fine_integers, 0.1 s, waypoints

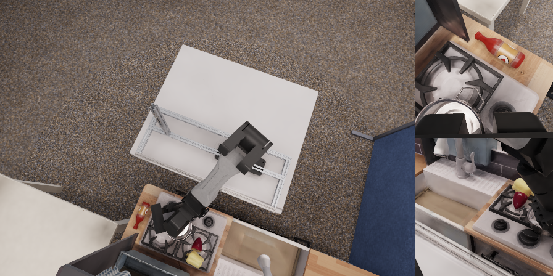R 291 -154 42, 35 -46 -82, -81 -58 -3, 5. Camera 216 -60 1036, -24 -9 -97, -36 93 0
29068,-15430,4163,24624,-12798,7961,453

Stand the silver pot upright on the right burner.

30321,-16050,6931,24565,-12791,7986,0
